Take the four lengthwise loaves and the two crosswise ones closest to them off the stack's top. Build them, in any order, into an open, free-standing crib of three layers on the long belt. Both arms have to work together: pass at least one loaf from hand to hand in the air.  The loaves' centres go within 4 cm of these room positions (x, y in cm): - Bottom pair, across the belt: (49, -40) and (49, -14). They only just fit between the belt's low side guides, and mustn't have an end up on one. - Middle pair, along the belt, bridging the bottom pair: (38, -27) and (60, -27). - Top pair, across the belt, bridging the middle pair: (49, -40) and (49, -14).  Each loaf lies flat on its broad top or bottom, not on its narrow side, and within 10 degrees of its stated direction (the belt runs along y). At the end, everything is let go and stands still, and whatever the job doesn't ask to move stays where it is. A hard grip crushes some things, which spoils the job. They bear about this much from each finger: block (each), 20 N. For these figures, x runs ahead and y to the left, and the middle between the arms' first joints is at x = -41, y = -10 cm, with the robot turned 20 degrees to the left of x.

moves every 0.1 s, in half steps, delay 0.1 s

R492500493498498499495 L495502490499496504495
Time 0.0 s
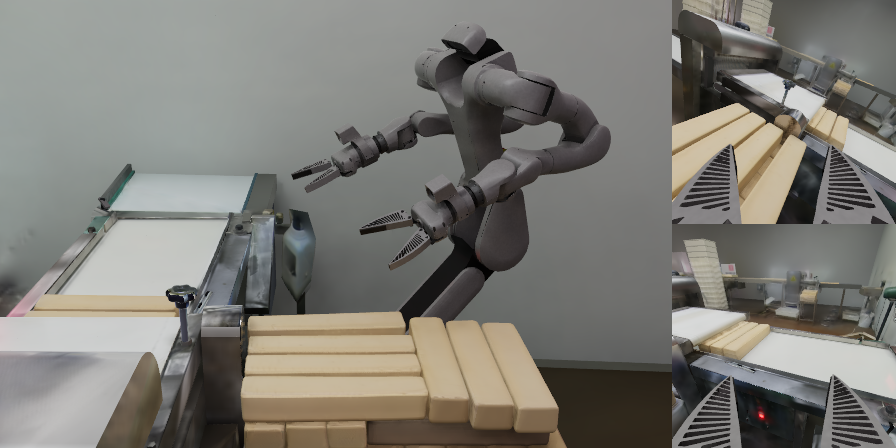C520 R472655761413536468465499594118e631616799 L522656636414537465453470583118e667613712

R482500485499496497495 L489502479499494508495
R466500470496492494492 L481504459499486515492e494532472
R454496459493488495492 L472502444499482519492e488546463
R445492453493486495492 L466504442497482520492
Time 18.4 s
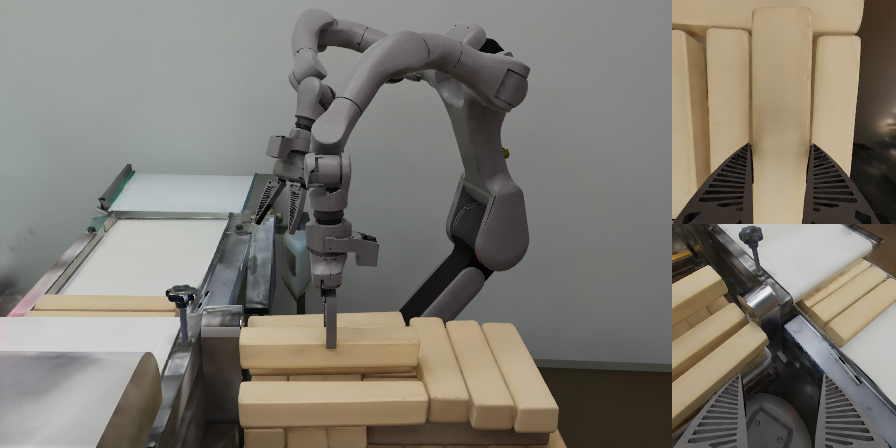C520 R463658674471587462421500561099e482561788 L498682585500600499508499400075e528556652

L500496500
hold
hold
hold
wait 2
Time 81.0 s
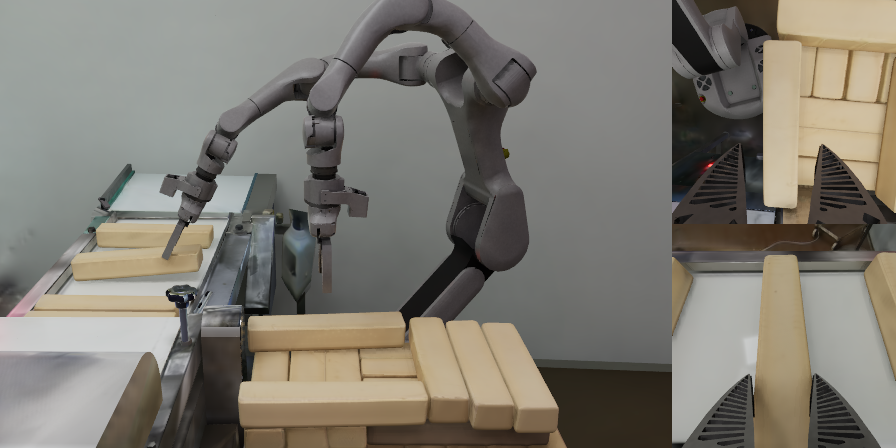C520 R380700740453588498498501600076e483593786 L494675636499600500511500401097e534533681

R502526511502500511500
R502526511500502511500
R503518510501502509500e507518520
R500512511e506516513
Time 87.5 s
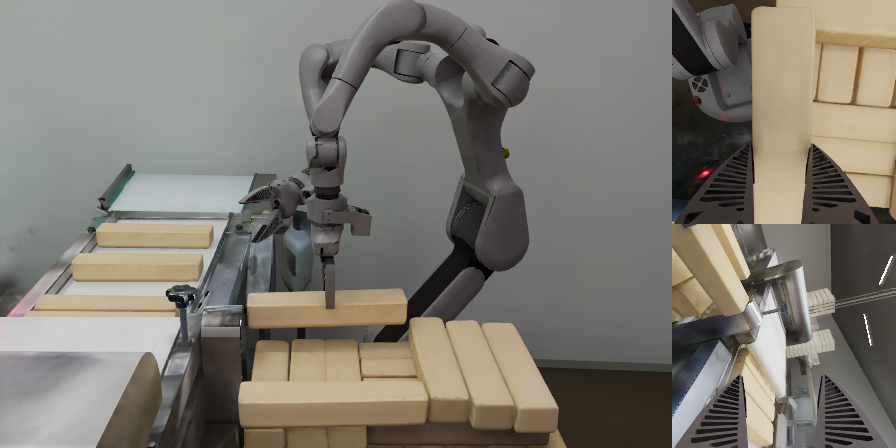C520 R447659687448515416477403498097e490583816 L496685636500600501510501401072e531538678

R564516462501480513500e505538498 L506460483508508501500
R566518461501478515500e511548504 L515464472515514501500
R558526471502482511500 L512466468516514502500
R558526466500482511500 L506472474516512504500
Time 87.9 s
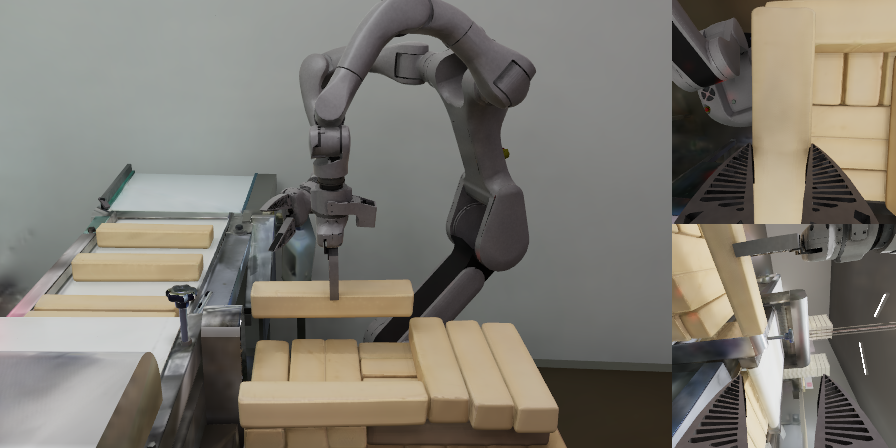C520 R459662680460511409487401494097e491590815 L500677632501600507503507400072e533534674

R561520457498480512500e506546489 L505478476514512503500
R561520457498480512500e512554496 L506480479512510502500e498508476
R555536468500486506500 L501488487508506501500e495510490
R557534462496486505500 L497496497
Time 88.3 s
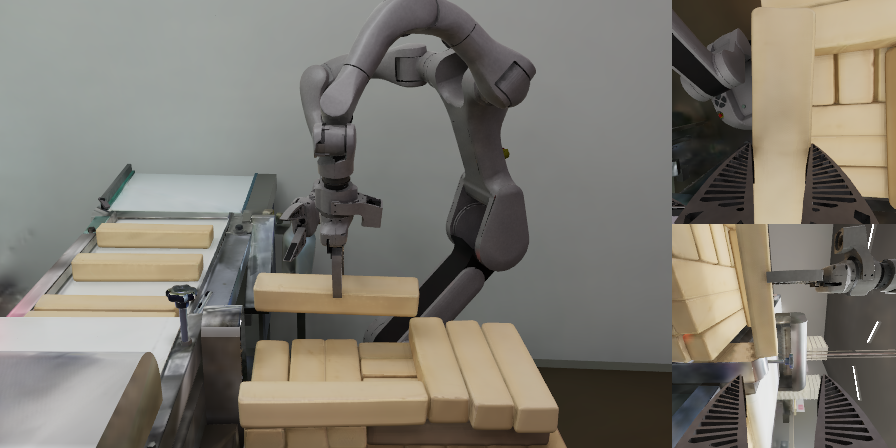C520 R471665672471506404496400495097e491598812 L502673627501599516495516401072e534533667

R561526457494484504500e512556481 L496498500
R561528457492484503500e519564484
R556542466496486500500
R551536466496486500500
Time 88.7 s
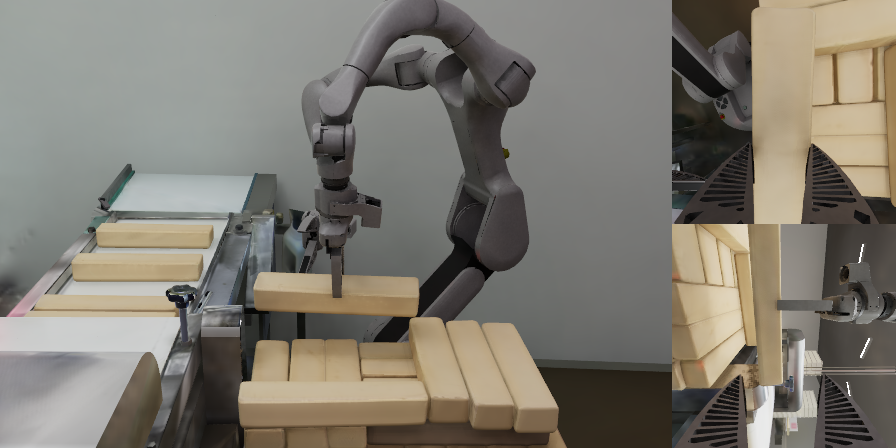C520 R481670664481501402500400499097e493608808 L502673627502599517494517402072e534534667

R539518472494490500500e519546488
R533514476496492500500e524546498
R528528487498494499500
R525520486
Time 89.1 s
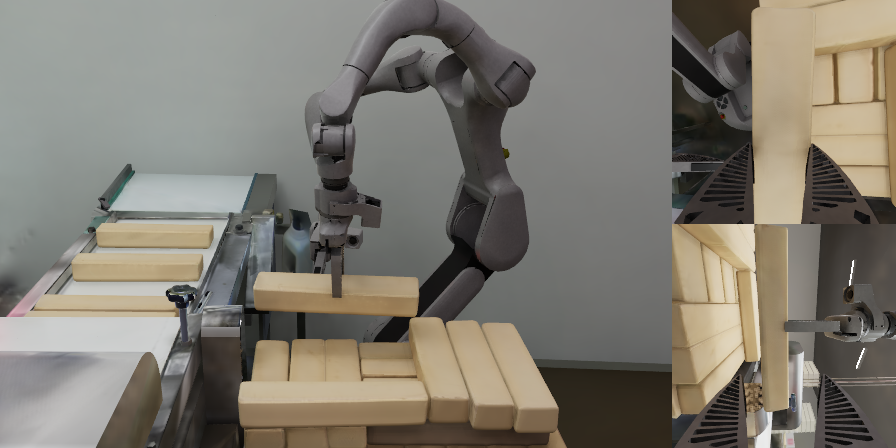C520 R488674658488498401500400502097e496616805 L502673627501599517494517402072e534534667

R523510483497496501500
R516504485497496501500e519528501
R513504488497496501500e521528506
R511518498
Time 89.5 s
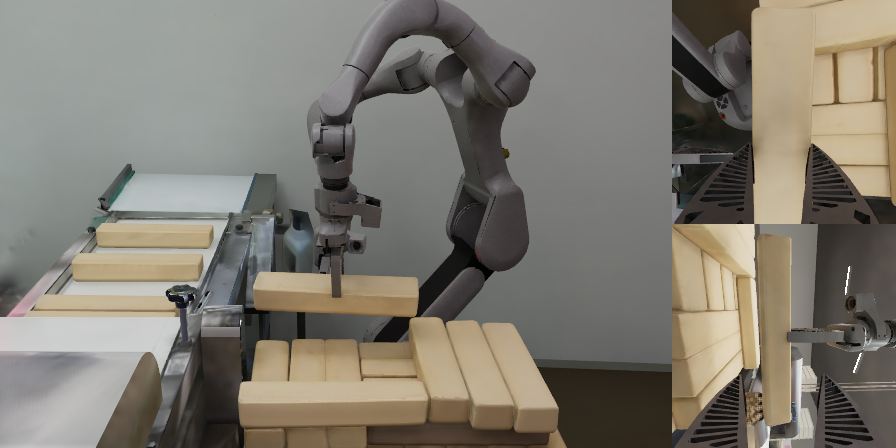C520 R492675655491496401501400504097e498620803 L502673627501599517494517402072e534534667

R510512495500498500500
R510504491
R507500492e516518504
R507498492498498499500e517520506
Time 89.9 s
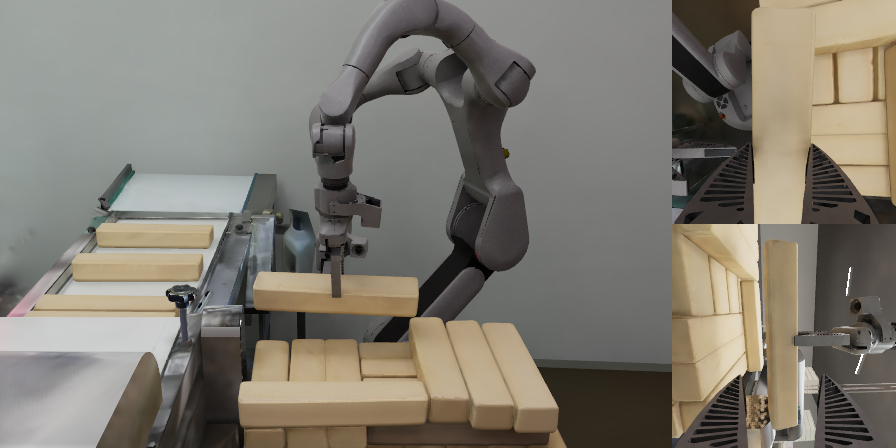C520 R493677654492496400501400504097e500622803 L502673627501599517494517402072e534534667

R508514501501498498500
R506508500
R503500497
R503498497
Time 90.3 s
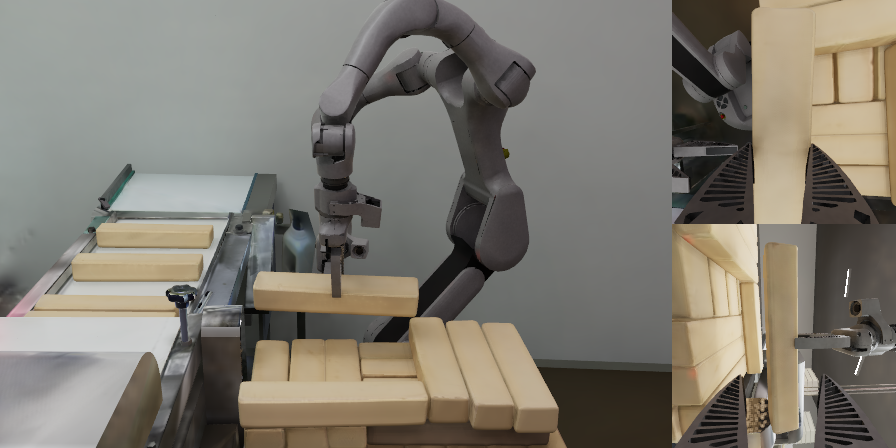C520 R494678654492496400500400504097e502624804 L502673627501599517494517402072e534534667

R503498497
R503498497
R503498497
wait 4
R497500490
R498500482
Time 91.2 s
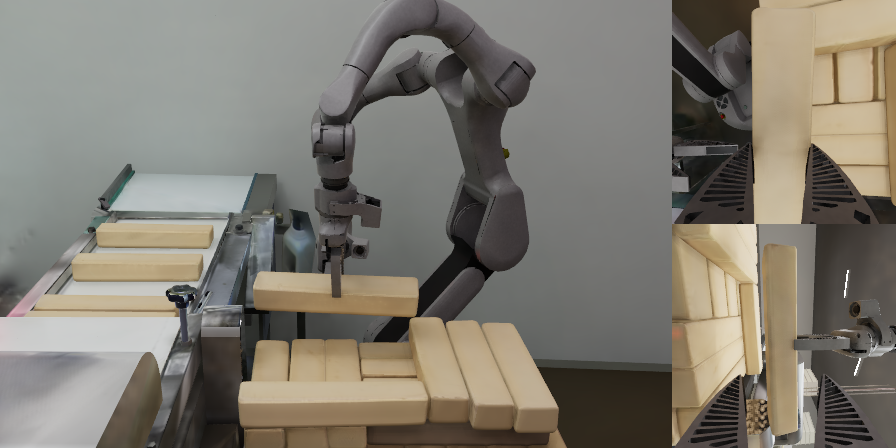C520 R495678654493495400500400505097e502625803 L502673627501599517494517402072e534534667

R497498456
R494498436
R499496452e513526471
R504498456e516526476
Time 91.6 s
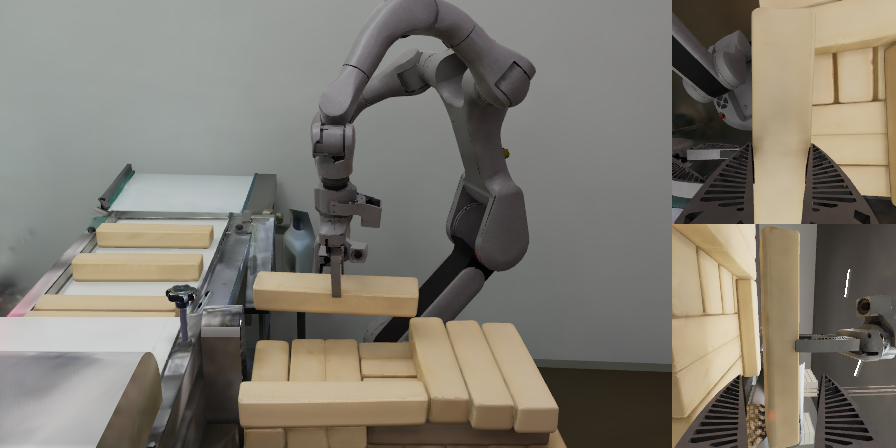C520 R493676644493495400501400505097e502627797 L502673627501599517494517402072e534534667

R505510459
R504502455
R502500467
R506500472
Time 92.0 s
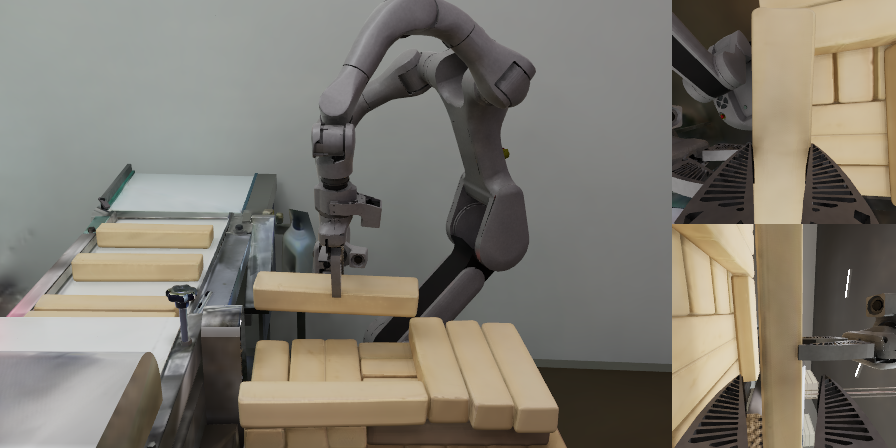C520 R493677636493495400501400505097e504630792 L502673627501599517494517402072e534534667

R507500477
R505498481
R501500487
R500500489
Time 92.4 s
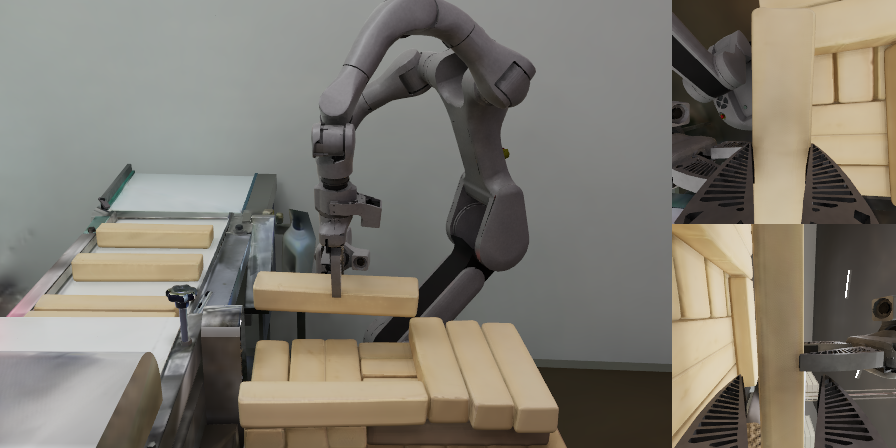C520 R495676632494495400501400505097e504632788 L502673627501599517494517402072e534534667

R499502491
R501500492e508510495
R499500491
R502504494
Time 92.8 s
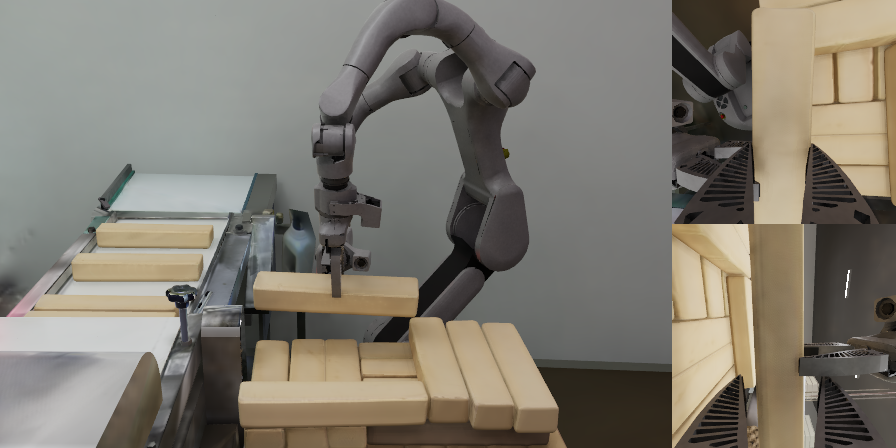C520 R495676630493495400500400505097e505632787 L502673627501599517494517402072e534534667

R504502495500500500495
R503500493500500500495
R501500496500500500492
R499500497500500500492
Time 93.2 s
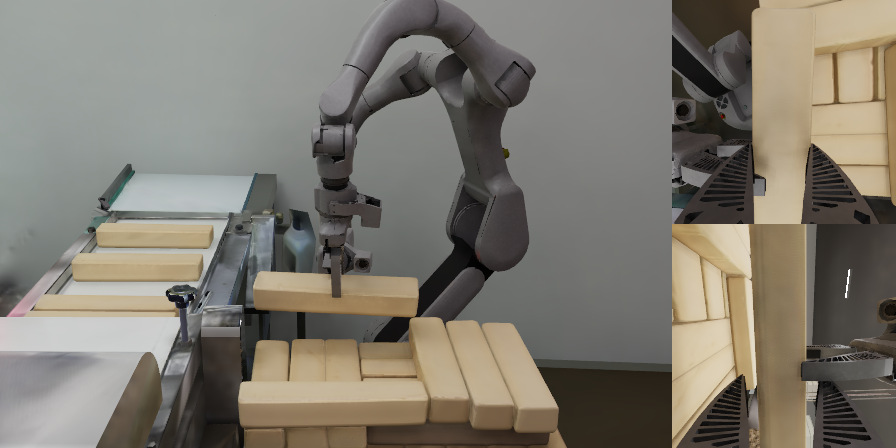C520 R496676629493495400500400505091e505633786 L502673627501599517494517402072e534534667

R498502499500500500492
R500500500500500500492
R500498500498500499492
R500498500498500499492
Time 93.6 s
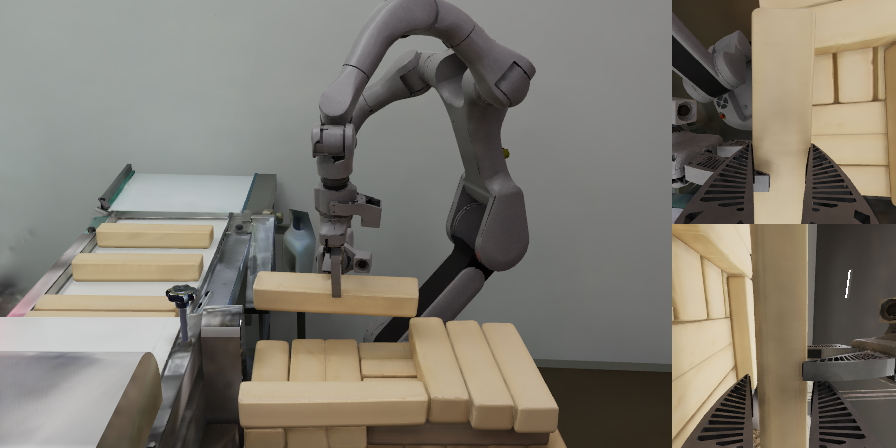C520 R496676629493495400501400505078e505633786 L502673627501599517494517402072e534534667

R500500500500500500492
R500498500500500500492
R500498500500500500492
R500496500498500499492
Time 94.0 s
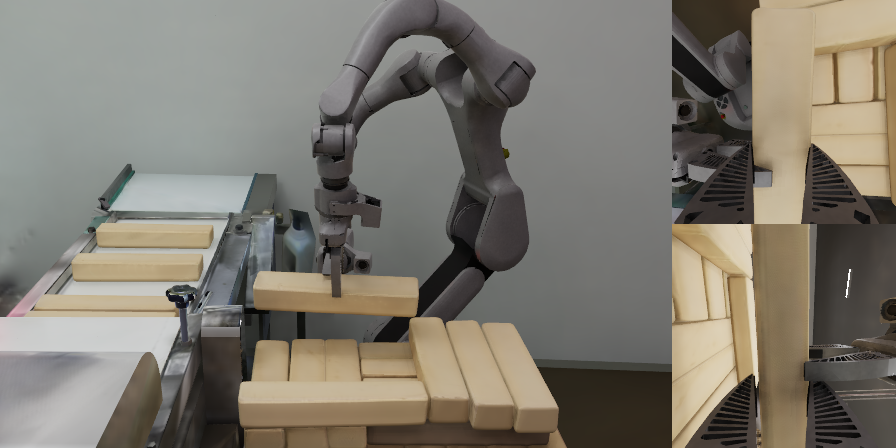C520 R496677629493495400500400505068e506633786 L502673627501599517494517402072e534534667

R500496500500500500492
R500496500500500500492
R500498500499500502506
hold
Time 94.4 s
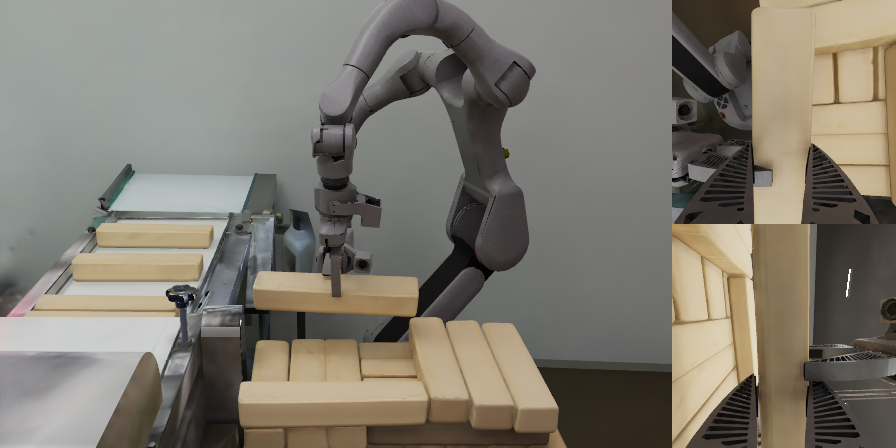C520 R496677629493496400500400504066e506633786 L502672627501599517494517402072e534534667

hold
hold
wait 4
L501500498502500501529
L501500498502500501529
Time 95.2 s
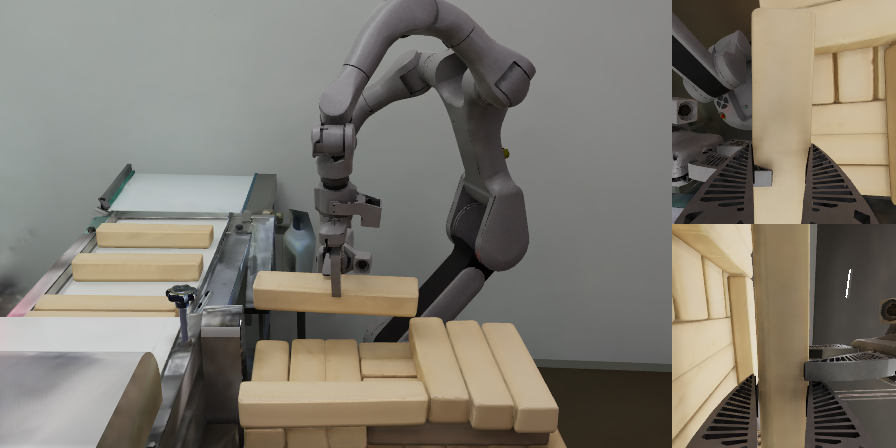C520 R496676629493495400501400505066e506633786 L502672627501599517494517402078e534534667

L502500501500502500517
hold
hold
hold
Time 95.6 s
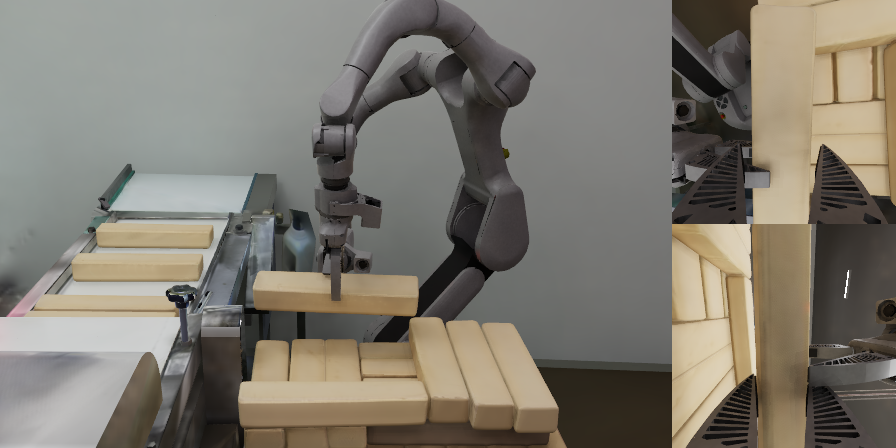C520 R496676629493495400501400505065e506633786 L502672626501599517493517402099e534533666

hold
L499496502
L499494502
L500466489500498500500
L502442477
L500450477497498501500
R499498502 L502470460491492501500
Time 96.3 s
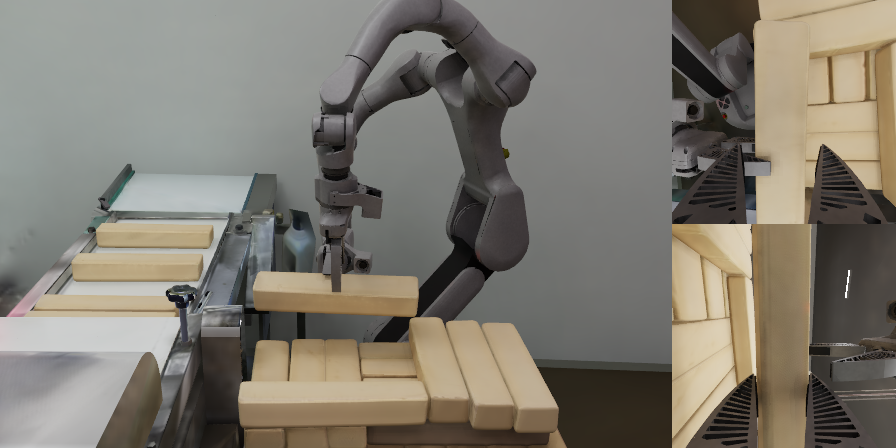C520 R496676629493495400501400505065e506633786 L502666624501599517493517402099e535531666

R499498504 L509480437487486499500
R496498505 L507484432487486499500
R491490518500502500500 L505494431487488499500
R486480531501504498500 L506502427487488499500
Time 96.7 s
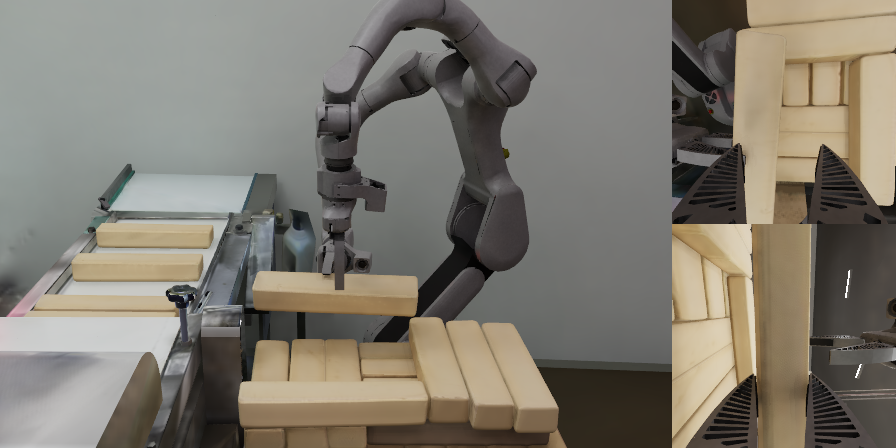C520 R496676629493495400501400505065e505633787 L503661612500600509501509400099e536530665

R482480536 L506506427487488499500
R478476545502506501500 L503514430487490499500
R476472553502508501500 L498520431487492499500
R475468555502506501500 L498522431490494498500
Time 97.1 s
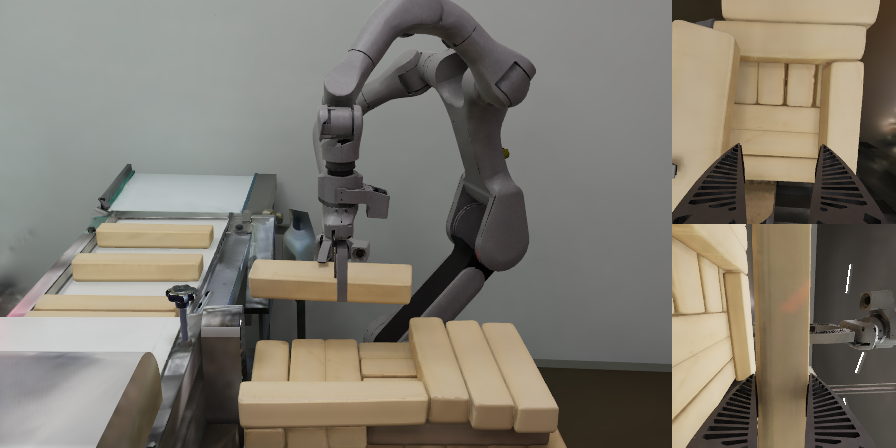C520 R493671637489496401500400504065e503629795 L503663598499600500507500400099e534534662

R469468559502508501500 L498524437492496499500
R464468561502510501500 L498526444492500499500
R464470561502510501500 L495526447492500499500
R458474559502510501500e513480561 L494524448492500499500
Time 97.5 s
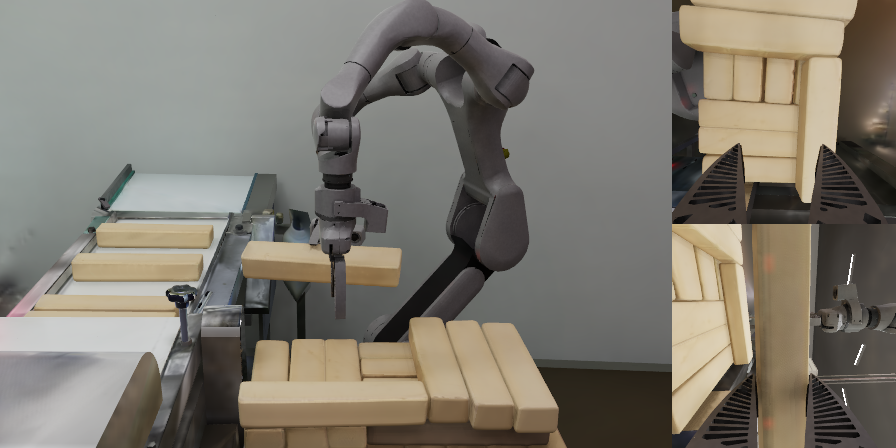C520 R487665648484497401500400503065e502624807 L502667586499600493509494401099e532540657

R455476558502512501500e518482558 L495524451494500500500
R455480558503514499500 L494524453494502500500
R451486554503516499500 L495522457494502498500
R441484553502516501500 L497520463494500498500
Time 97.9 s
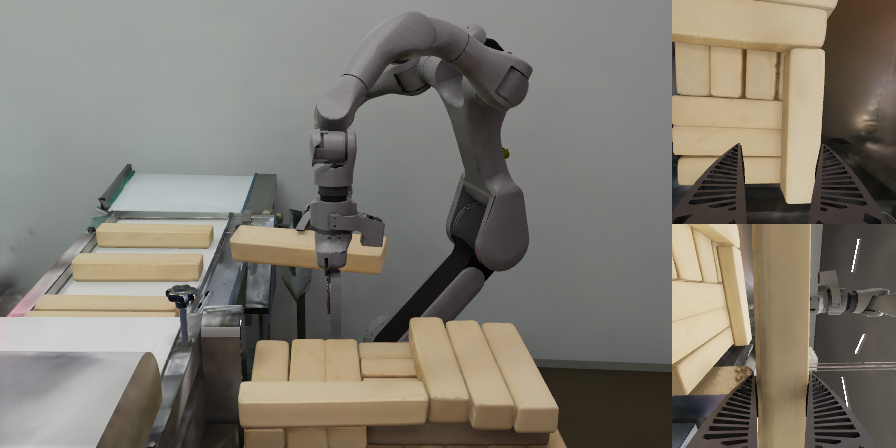C520 R479661659476499403500400501065e505620817 L500671576499599489508489401099e530547653

R440486550503518499500 L500518466496500499500
R437488547503518499500 L504510478
R436492544500520500500 L505506491
R434494543500520500500e518502520 L503502497
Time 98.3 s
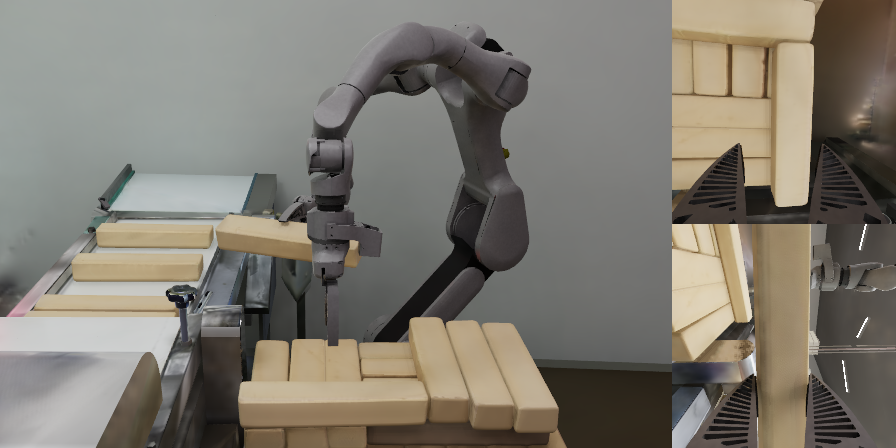C520 R467659669464501407499400500065e507617823 L499674571500599487507487401099e530552651

R439496543501518498500
R442506544503518497500
R441502544503520499500
R439498543503520499500
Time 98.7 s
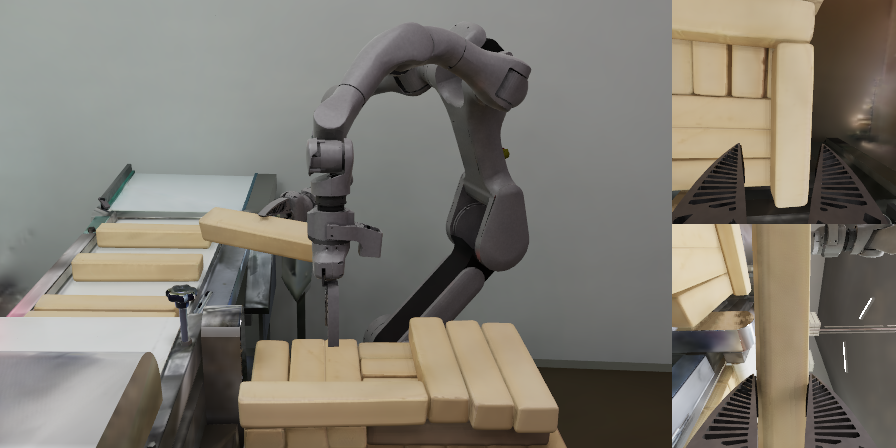C520 R454659677452502412498400499065e510616826 L499674571500599487507487401099e530552651

R439498543503520499500
R439496541502520501500
R439498541500518500500
R439498543501518498500e512508507
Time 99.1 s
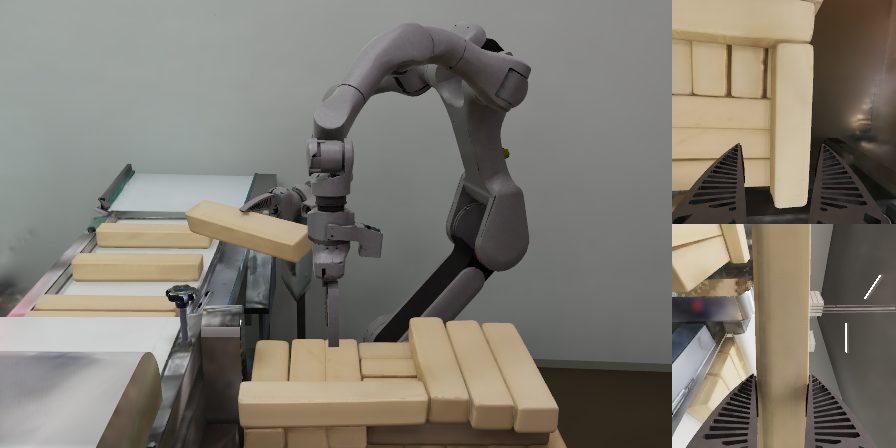C520 R442659685440504420497400497065e511616827 L499674571500599487507487401099e530552651

R438498545503520499500e512508507
R447512548503518497500
R446508546501518498500
R441498548500518500500
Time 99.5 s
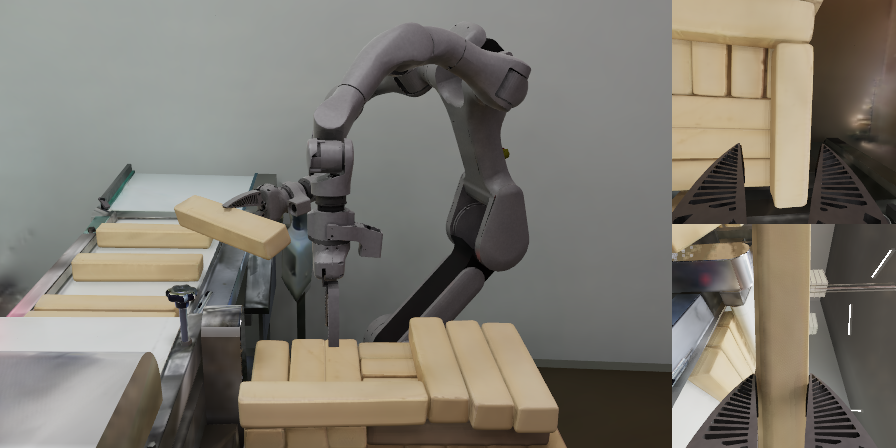C520 R429659694430505429495400497065e512617828 L499674571500599487507487401099e530552651

R444500547502518501500
R443500549502518501500
R445500550500518500500
R447502550500516500500
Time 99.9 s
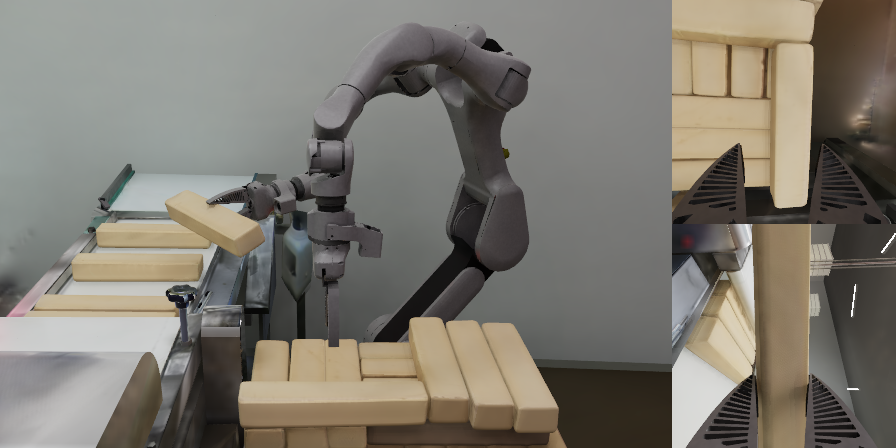C520 R418659704422507438494400496065e512617828 L499674571500599487507487401099e530552651

R447504550501516498500
R446502552501518498500
R449502555502516501500e507512498
R451506554502516501500e509512499
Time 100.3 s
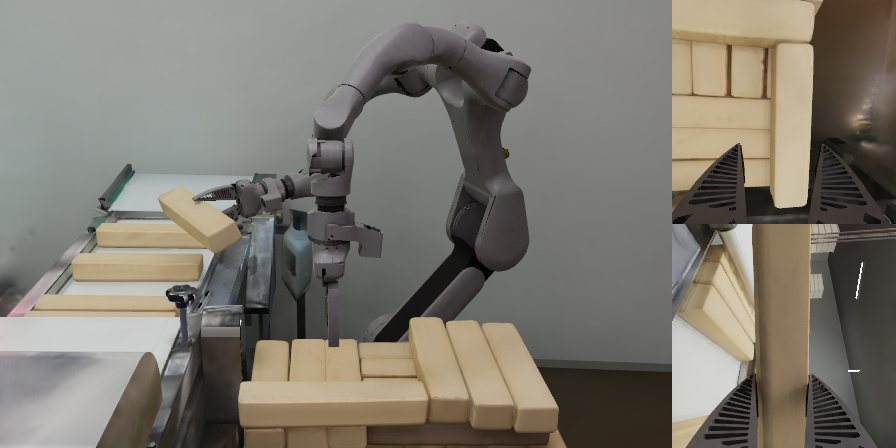C520 R407660714415508448493400497065e512618827 L499674571500599487507487401099e530552651

R457518556503516499500
R455516556501516498500 Le503490497
R453506555500514500500 Le503490497
R453508555500514500500 L496498499
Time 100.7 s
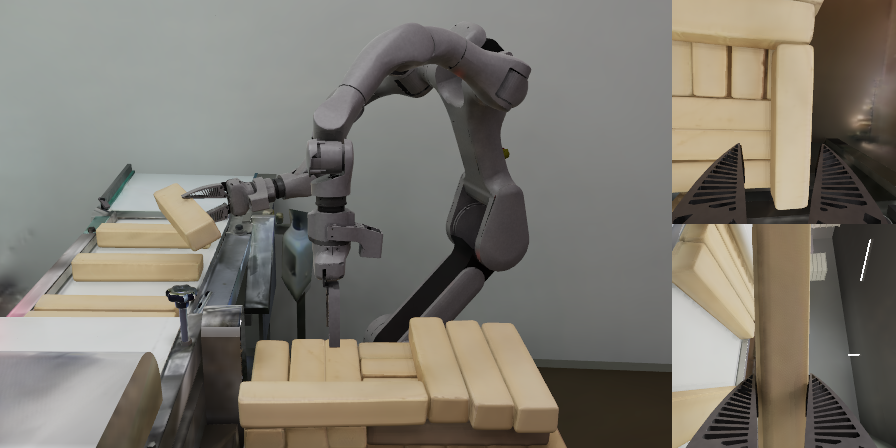C520 R397663725410509458491400496065e512619827 L500674571500599487507487401099e530552650

R455508556500514500500
R457508556500514500500
R458508555500512500500
R458508555500512500500
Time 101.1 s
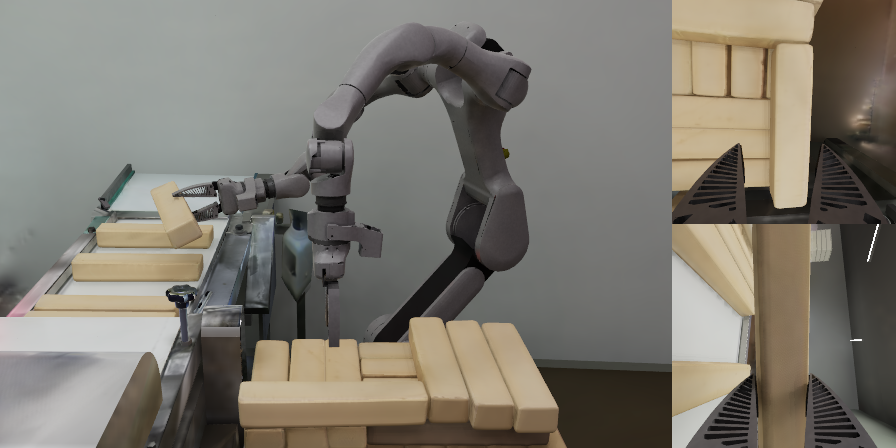C520 R388665737406511467490401497065e512620826 L499674571500599487507487401099e530552650

R457508556500514500500
R458508555498514499500
R458508555498512499500e505514491
R458510555500512500500e505516491
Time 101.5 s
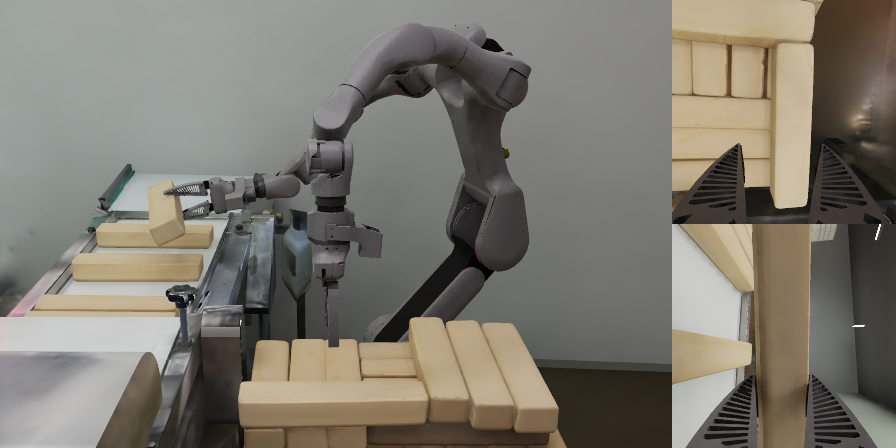C520 R379667749403511477489401498065e511621825 L499674571500599487507487401099e530552650

R464522555503512497500
R462520554501514496500
R455508556498514499500
R456506554498512499500
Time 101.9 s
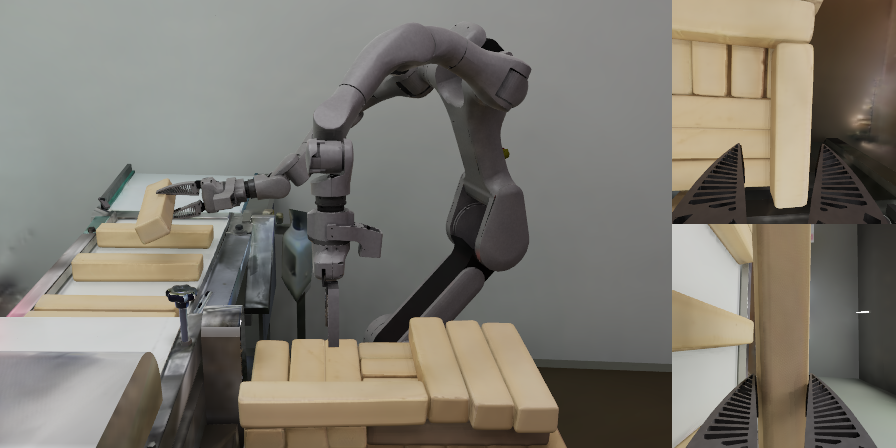C520 R372671760402513485487401498065e512623823 L499674571500599487507487401099e530551650

R455512551501512498500
R454516549501512498500
R455516545499512497500
R461534530498508495500
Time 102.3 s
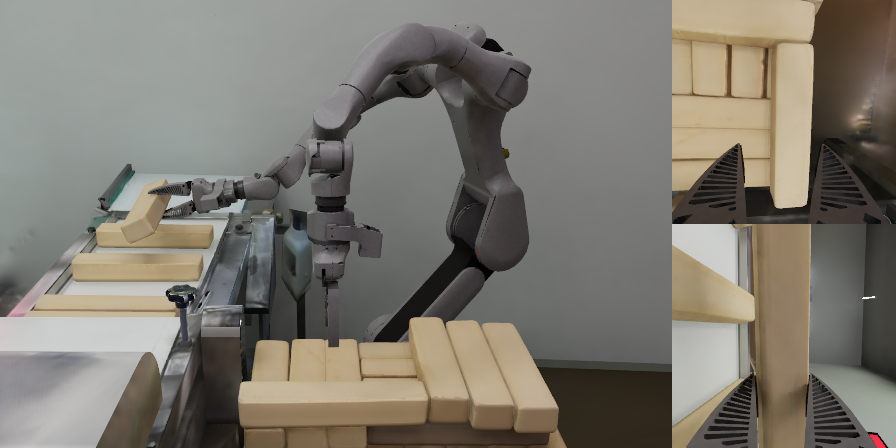C520 R362675773401515495485401499065e509625818 L499674571500599487507487401099e530551650

R465550514499504491500
R475542503500502494500
R482532495500500496500e499518470
R486534492500498496500
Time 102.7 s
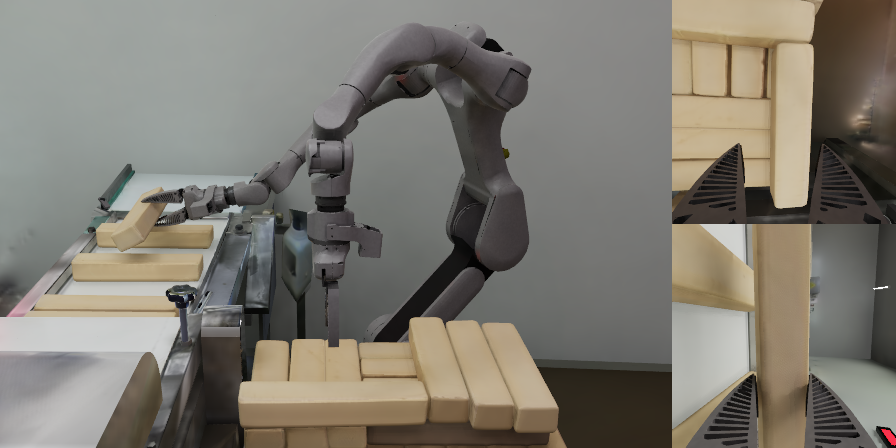C520 R356683777402520499480402500065e507627811 L499674571500599487507487401099e530551650

R493540495
R498538495500498496500
R500524494
R500512496
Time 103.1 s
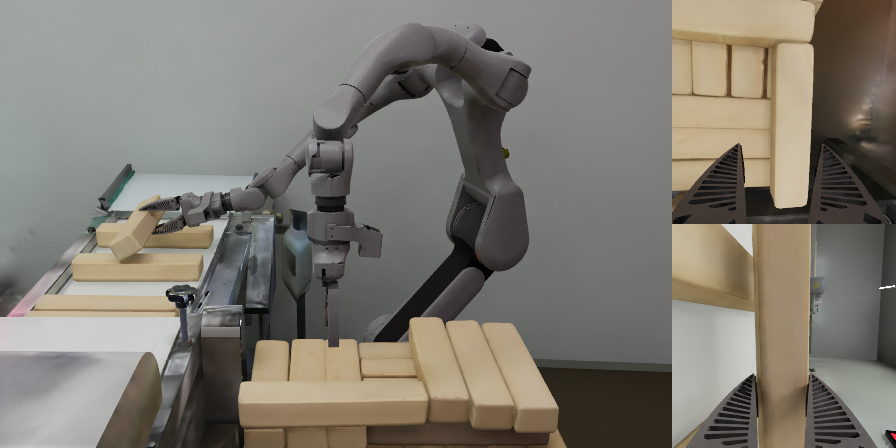C520 R354690776403523499477403500065e507630806 L499674571500599487507487401099e530551650

R501512496502500501540
R501514496502500501540
R504522495500498500531
R506526496500498500512
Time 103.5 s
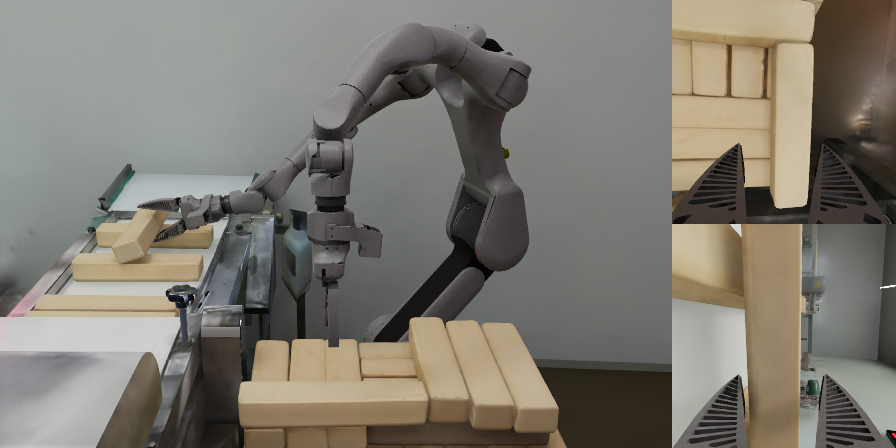C520 R354692776403522499478403500104e507631804 L499674571500599487507487401099e530551650

R523524496501498498506
R536518495
R545512504501500496500
R550510510500502494500
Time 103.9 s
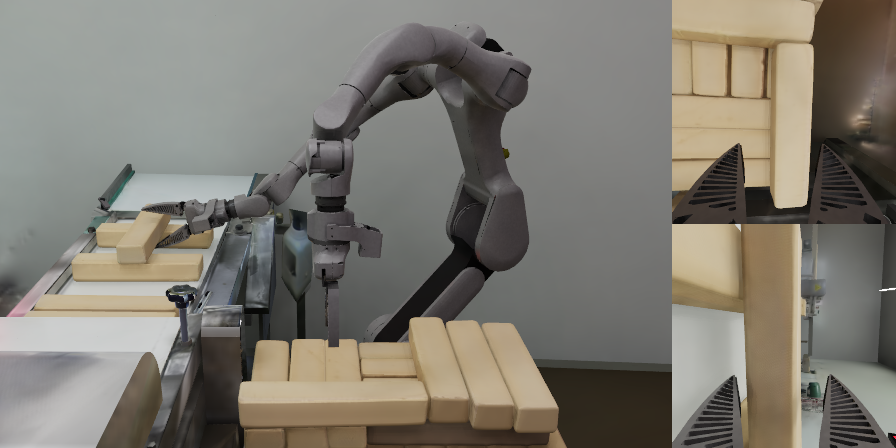C520 R358695775403523498477403500112e509632806 L499674571500599487507487401099e530551650

R545504511
R539504511
R533504508501500496500
R521504508
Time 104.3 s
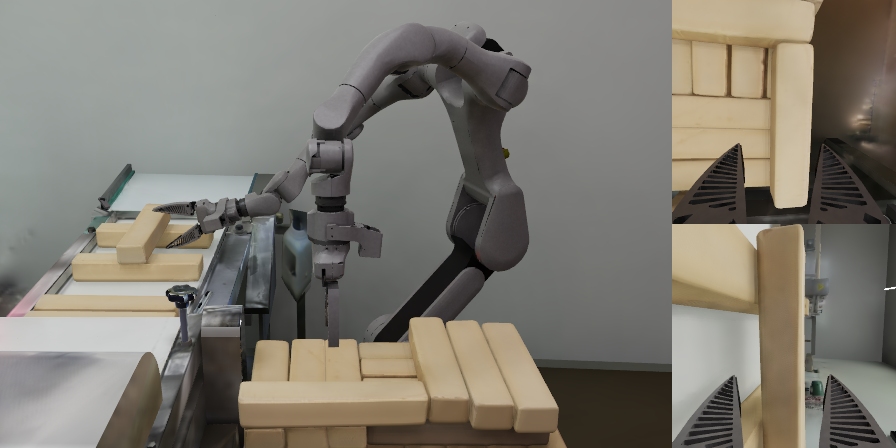C520 R367695775403525498475403500112e512631813 L499674571500599487507487401099e530551650

R516506508e513504511
R519508507e514506509
R522514504
R517508506501502496500
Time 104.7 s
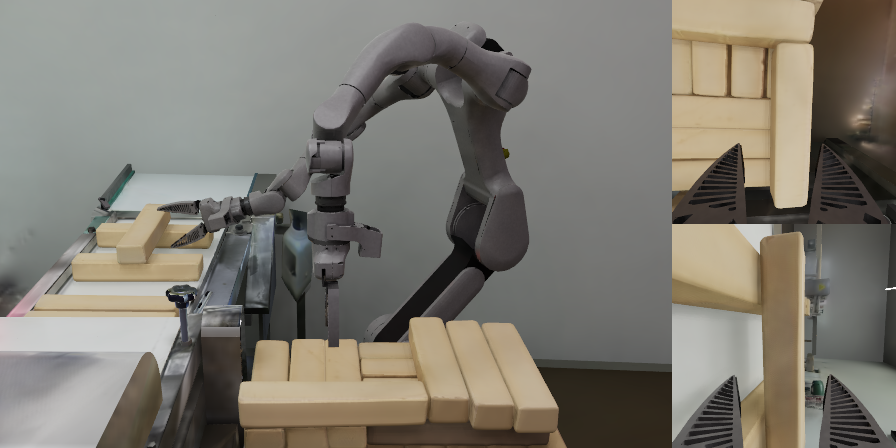C520 R370695775403526498474403499112e514631816 L499674571500599487507487401099e530551650

R513502505
R513504505
R511508506
R509506505
